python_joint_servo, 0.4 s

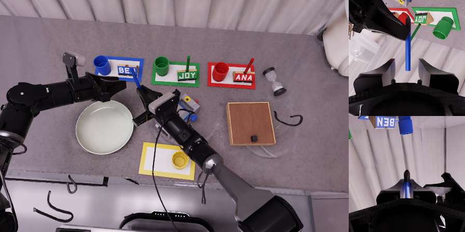R joints 38 115 -73 -14 -37 20, 450 82 170, 71 70 -3, -69 70 16, 10. L joints 2 100 -85 -66 57 50, 444 141 222, 49 -75 -44, 55 66 -52, 35. Camera 152 -26 762, 35 1 -94, 5 -100 1
right.servo_j([0.656, 2.004, -1.274, -0.240, -0.649, 0.358])
right.gripper.move(0.010)
left.servo_j([0.027, 1.753, -1.481, -1.147, 1.003, 0.867])
left.gripper.move(0.035)

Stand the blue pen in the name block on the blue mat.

right.gripper.move(0.000)
left.servo_j([-0.029, 1.791, -1.488, -1.173, 0.927, 0.884])
left.gripper.move(0.036)
